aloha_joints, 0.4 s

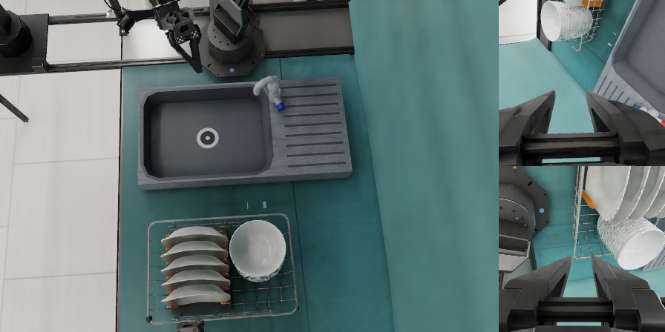R joints 69 -44 27 -22 110 -33, -69 -356 298, 19 30 -94, -12 95 28, 20. L joints -53 -36 22 50 84 22, -71 208 377, 27 -76 -59, -21 56 -80, 33. Camera 14 -285 1275, 2 29 -96, 100 -6 0
[-0.923, -0.634, 0.383, 0.872, 1.471, 0.379, 0.53, 1.205, -0.775, 0.473, -0.380, 1.916, -0.582, 0.32]

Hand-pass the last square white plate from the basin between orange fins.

done
